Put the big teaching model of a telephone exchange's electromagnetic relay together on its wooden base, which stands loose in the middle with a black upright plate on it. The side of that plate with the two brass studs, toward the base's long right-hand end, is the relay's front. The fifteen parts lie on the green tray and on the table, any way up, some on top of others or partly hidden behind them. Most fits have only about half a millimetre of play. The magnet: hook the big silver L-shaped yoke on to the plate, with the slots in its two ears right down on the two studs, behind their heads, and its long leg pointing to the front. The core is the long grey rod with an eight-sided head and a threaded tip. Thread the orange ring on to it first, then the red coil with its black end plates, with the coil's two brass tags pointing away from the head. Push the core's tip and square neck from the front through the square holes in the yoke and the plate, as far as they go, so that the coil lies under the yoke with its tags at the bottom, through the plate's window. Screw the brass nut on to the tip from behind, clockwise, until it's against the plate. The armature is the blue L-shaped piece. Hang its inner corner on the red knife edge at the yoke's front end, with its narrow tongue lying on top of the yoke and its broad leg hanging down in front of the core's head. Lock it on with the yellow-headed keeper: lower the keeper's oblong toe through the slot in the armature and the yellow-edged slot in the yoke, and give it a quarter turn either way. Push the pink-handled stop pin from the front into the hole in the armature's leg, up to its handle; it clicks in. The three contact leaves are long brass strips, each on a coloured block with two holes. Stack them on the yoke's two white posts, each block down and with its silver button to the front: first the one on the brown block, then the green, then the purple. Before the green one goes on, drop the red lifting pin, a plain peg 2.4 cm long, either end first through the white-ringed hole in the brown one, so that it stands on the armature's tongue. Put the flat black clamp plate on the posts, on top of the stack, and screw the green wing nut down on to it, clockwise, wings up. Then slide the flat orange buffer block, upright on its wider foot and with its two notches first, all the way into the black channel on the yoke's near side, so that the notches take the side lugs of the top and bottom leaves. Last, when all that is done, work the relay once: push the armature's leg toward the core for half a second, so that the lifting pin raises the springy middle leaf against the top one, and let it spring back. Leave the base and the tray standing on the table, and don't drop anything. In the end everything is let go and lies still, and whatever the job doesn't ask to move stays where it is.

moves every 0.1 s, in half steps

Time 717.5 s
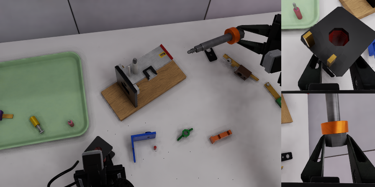C569 R562668355409518537504414551030 L479710292489549586599500513032

L498526502
L498524502
L498520502
L496512501
L498512502
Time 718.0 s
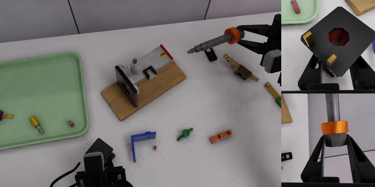C569 R562668355409518537504414551030 L479714291489549586599500513032

L500514502
L498518500
L498512500
L498506502
hold
